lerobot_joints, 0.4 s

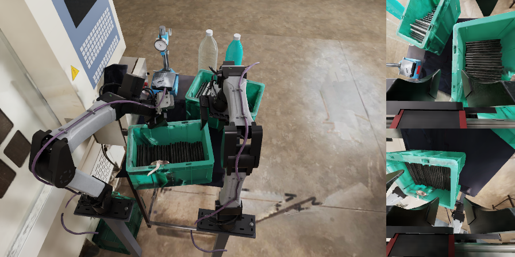R joints 8 96 97 -84 -19 -4, 274 -138 201, 6 34 -94, 23 -92 -32, 68. L joints -21 75 62 -31 33 49, 305 38 197, 37 -73 -58, -92 -24 -29, 56. Camera -326 -149 956, 61 8 -79, 13 -99 0
{"right_j1.pos": 7.8, "right_j2.pos": 96.2, "right_j3.pos": 96.8, "right_j4.pos": -84.1, "right_j5.pos": -19.2, "right_j6.pos": -3.8, "right_grip.pos": 78, "left_j1.pos": -20.7, "left_j2.pos": 74.8, "left_j3.pos": 62.0, "left_j4.pos": -31.0, "left_j5.pos": 33.0, "left_j6.pos": 48.7, "left_grip.pos": 64}

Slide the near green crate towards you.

{"right_j1.pos": 7.4, "right_j2.pos": 96.0, "right_j3.pos": 94.1, "right_j4.pos": -85.0, "right_j5.pos": -22.2, "right_j6.pos": -4.1, "right_grip.pos": 78, "left_j1.pos": -20.0, "left_j2.pos": 75.5, "left_j3.pos": 61.5, "left_j4.pos": -29.4, "left_j5.pos": 35.7, "left_j6.pos": 50.0, "left_grip.pos": 65}
